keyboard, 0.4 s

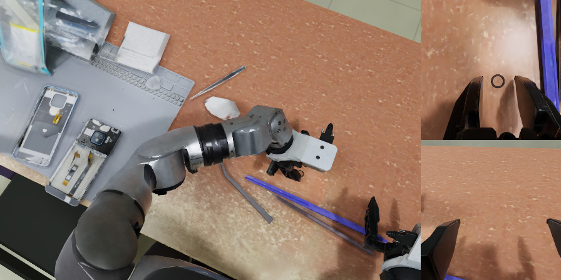R 316 642 89, 20 35 91, 97 5 -23, 81. L 174 712 171, 49 83 -28, -48 -2 -88, 28. Camera 731, 0 95 31, 100 0 0

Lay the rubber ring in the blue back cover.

L> a2 f7 w1 x2
